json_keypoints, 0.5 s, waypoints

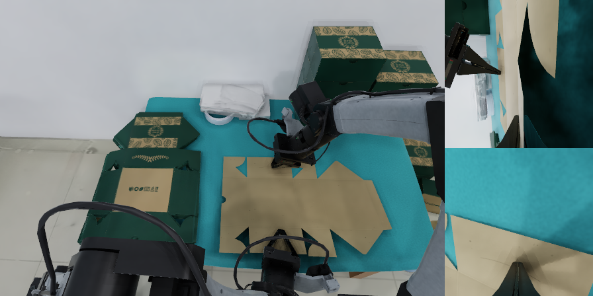R 333 -97 16, 4 44 -90, 10 -90 -43, 0. L 144 -98 30, 93 -17 -33, -33 0 -94, 2. Camera -22 6 623, 55 5 -83, 5 -100 -3
{"right": {"points": [328.5, -150.0, 124.0, 331.9, -88.5, 20.5, 333.9, -106.4, 11.9]}, "left": {"points": [32.4, -77.3, 69.3, 140.3, -97.8, 19.6, 147.8, -97.7, 40.8]}}

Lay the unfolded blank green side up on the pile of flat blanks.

{"right": {"points": [325.1, -148.8, 118.2, 328.2, -89.4, 13.5, 330.1, -107.5, 5.2]}, "left": {"points": [31.0, -74.4, 72.8, 140.5, -91.7, 23.2, 150.4, -92.1, 59.2]}}
